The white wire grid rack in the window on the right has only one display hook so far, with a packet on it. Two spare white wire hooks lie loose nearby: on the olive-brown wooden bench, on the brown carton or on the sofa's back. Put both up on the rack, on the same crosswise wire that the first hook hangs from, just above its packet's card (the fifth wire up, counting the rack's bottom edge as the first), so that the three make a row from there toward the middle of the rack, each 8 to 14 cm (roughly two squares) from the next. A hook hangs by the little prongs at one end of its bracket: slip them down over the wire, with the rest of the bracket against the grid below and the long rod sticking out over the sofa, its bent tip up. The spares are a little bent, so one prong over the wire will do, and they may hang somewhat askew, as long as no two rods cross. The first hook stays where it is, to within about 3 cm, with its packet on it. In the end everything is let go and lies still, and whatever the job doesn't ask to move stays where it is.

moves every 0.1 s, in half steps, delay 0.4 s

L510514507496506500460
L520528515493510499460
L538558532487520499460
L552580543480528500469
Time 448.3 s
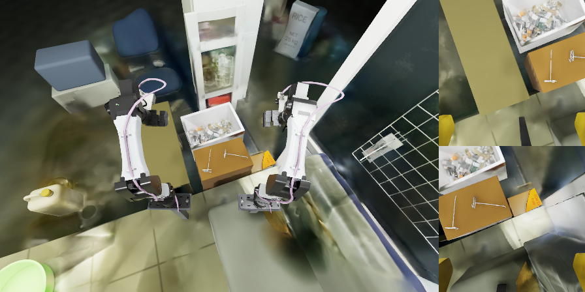C560 R563655373501589546600499499094 L427653373500588548600500499094

L566602552477538501479
L574614559477544501494
L579620557477548503500
L582622558480550504500
L586622552484552503500
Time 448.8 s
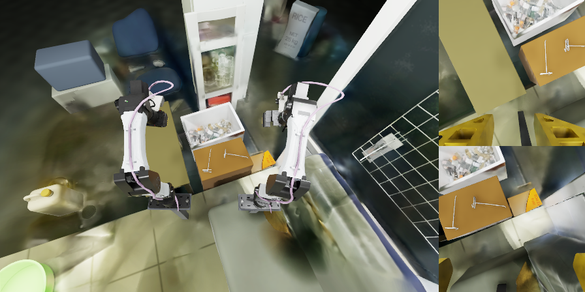C560 R563655373502589546600499499094 L433662377506591540599498488028

L587622549486554502500
L587624545490556502500
L588626542492556501500
L589630538493558499500
L589630538495560498500
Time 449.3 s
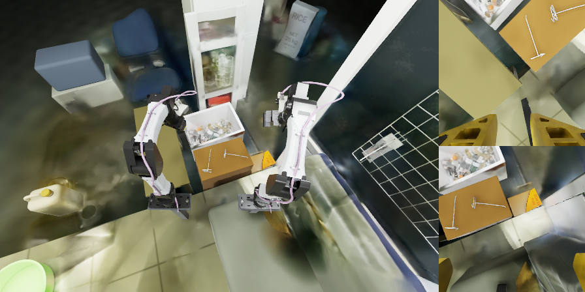C560 R563655373502589546600499499094 L450688388513597519590496458026

L585634535498560496500
L587632534501560497500
L588630536505560496500
L590628537508560492500
L590624541511560491500
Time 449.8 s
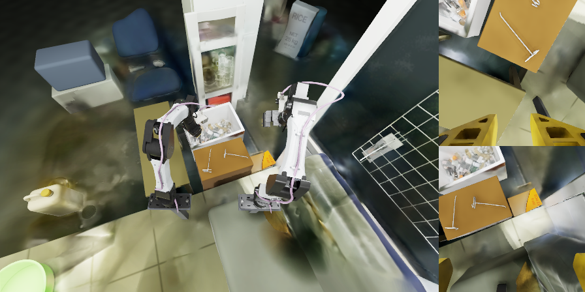C560 R563655373502589546600499499094 L467715395514599505569494428026

L590624541513560490500
L592626541515560489500
L594628535517560488500
L592630530519558489500
L590632526519556489500
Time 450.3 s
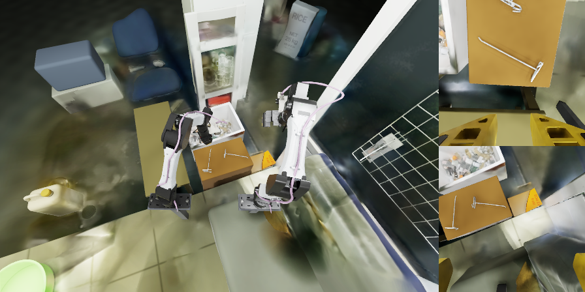C560 R563655373502589546600499499094 L483744401515599500538494408026

L582622523519550489500
L574614520517546488500
L557592515513534490500
L544576511509524492500
L530554504504514494500
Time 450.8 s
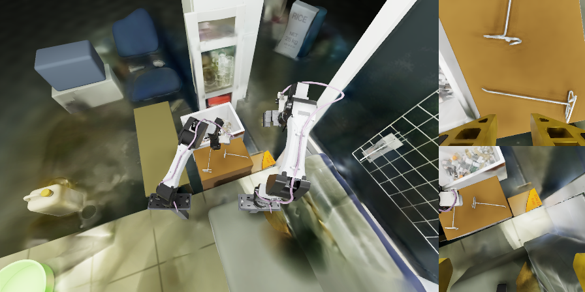C560 R563655373502589546600499499094 L499772406519598504503503400026

L522540501499508494500
L514524496496504495500
L509516492494504496500
L508512488494504496500
L506512484493504499500
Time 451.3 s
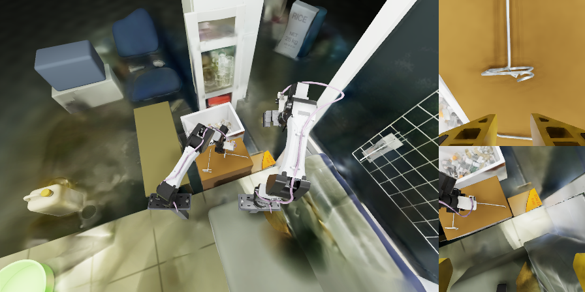C560 R563655373502589546600499499094 L508789409522597509486512402026

L504514483493502499500
L504514483493502499500
L503514481493502499500
L500510485493502499500
L500504491
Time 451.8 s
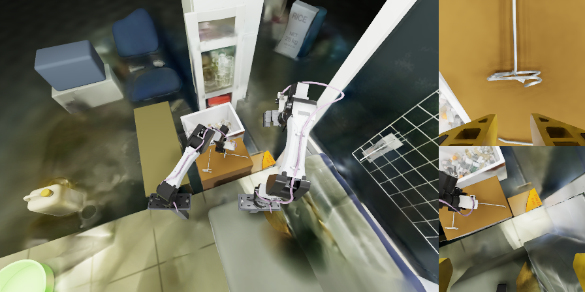C560 R563655373502589546600499499094 L509790410523597510486514402026

hold
hold
hold
hold
L521518504505500498500
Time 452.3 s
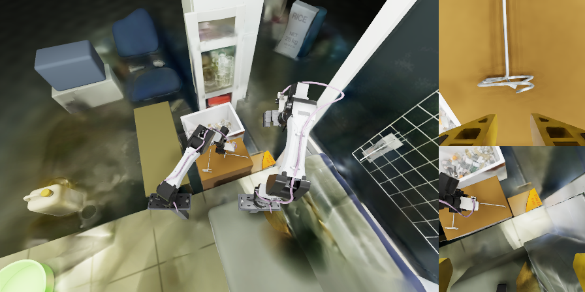C560 R563655373502589546600499499094 L509792408525597507485511402025

L544538505511500495500
L560554502515500494500
L563558499516500493500
L548540505515498494500
L535528520515494495500
L528520529514492496500
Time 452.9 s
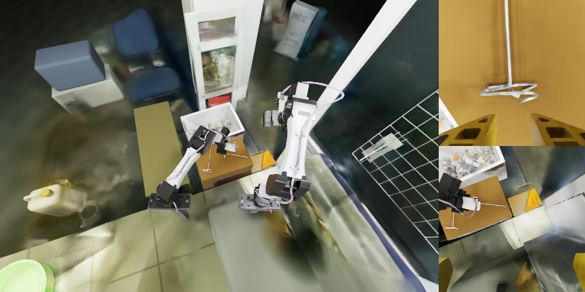C560 R563655373502589546600499499094 L513795408526596508483513402025

L522518534514492496500
L517520523510492498500
L508522514508492499500
L507518512507494501500
L507516512507494501500
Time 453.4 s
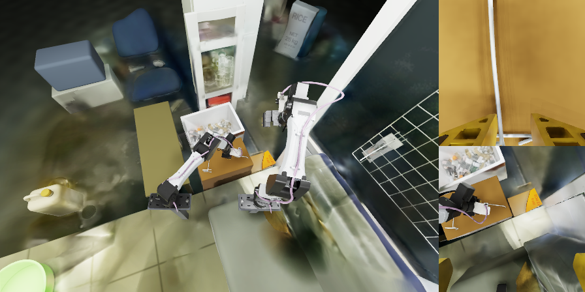C560 R563655373502589546600499499094 L523804406530595512481518404025

L509512516507494501500
L506514513504494500500
L502514510503494503500
L498512505502494504500
L495508502502494504500
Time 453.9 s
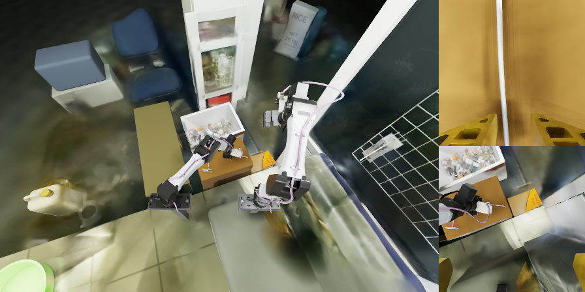C560 R563655373502589546600499499094 L525808408531594515482521404025

L495504502502496504500
L495502504503496503500
L495502504503496503500
L495502504503496503500
L495502504
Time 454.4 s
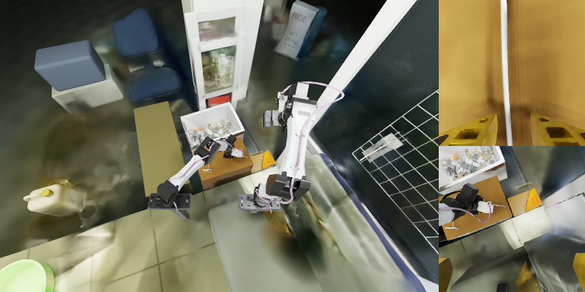C560 R563655373502589546600499499094 L526810409532594516483522404025

L497500503
hold
hold
hold
hold
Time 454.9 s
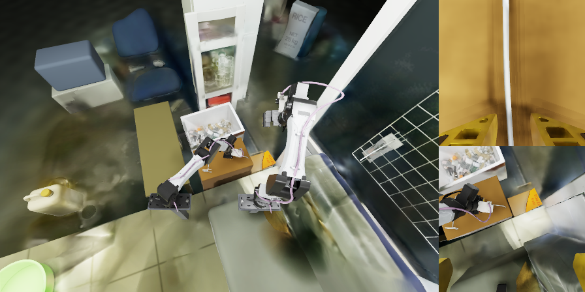C560 R563655373502589546600499499094 L525810409530594517484523404025

L503496503
L503496503
L503496501
L503496503
L503498501
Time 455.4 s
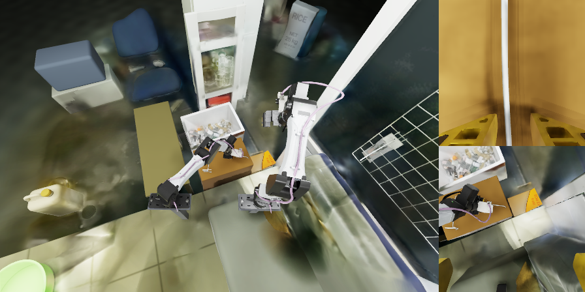C560 R563655373502589546600499499094 L525810409530594518484523404025

L503496503
L503496503
L503498503
L503498501
L503496503
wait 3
L499500498498500501475
L497502499498500501475
L499502498498500501492
L497504497
L497504497
L497506497
L497506497
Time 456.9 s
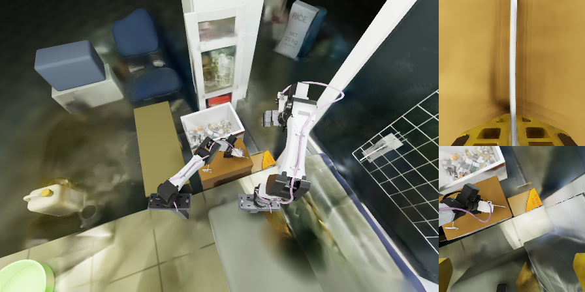C560 R563655373502589546600499499094 L525809410530594518484523404003

L498504496
L499504498
L499504498
L499504498
L499502498
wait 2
R500510504495506504460 L499496498
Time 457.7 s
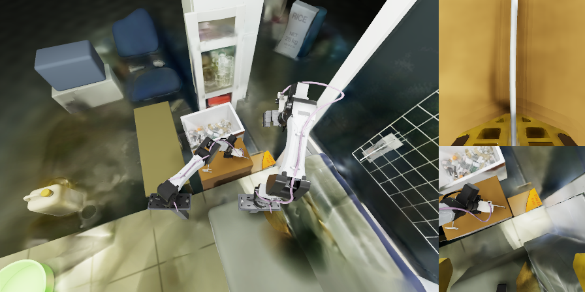C560 R563655373502589546600499499094 L525809410530594517484523404003

R501522506491510508460 L497492497
R502544514480522515460 L497478497
R502562519473530523478 L494464496
R501582522465540530488 L491434495500500500498
R498592520461548535500 L494406501
R492594521460552537500 L506386519509496490498
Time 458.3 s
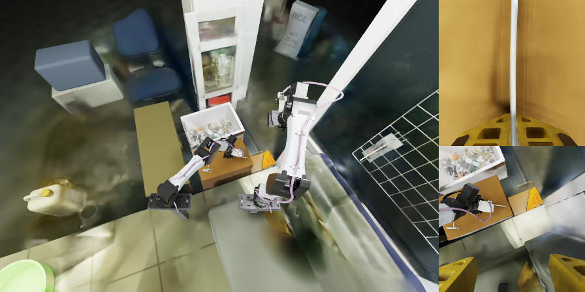C560 R563656373501590544600500497050 L525810410530594517484523404003

R489594520459556540500 L526370543519490479498
R490592517457558541500 L534374557526484469498
R490592513457560541500 L532386558528480464498
R489590509457560541500 L523400553527476462498
R488588507457558541500 L517404549524472461498
